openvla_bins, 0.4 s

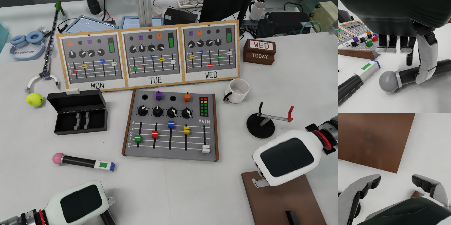R 309 209 599, 0 46 89, -93 33 -17, 52, tips 30 97 209, 31 163 208, 11 102 144, -14 105 142, -31 108 141. L -251 340 667, -2 42 91, 81 -53 27, 50, tips -31 91 214, -34 154 215, -14 98 148, 10 103 143, 26 109 141. Camera 779, 0 -46 -89

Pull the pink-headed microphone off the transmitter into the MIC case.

128 128 128 128 128 128 144 128 128 128 128 128 128 128 128 128 128 128 128 128 128 128 128 121 114 128 128 128 175 127 125 129 127 132 128 128 128 128 128 128 128 128 128 128
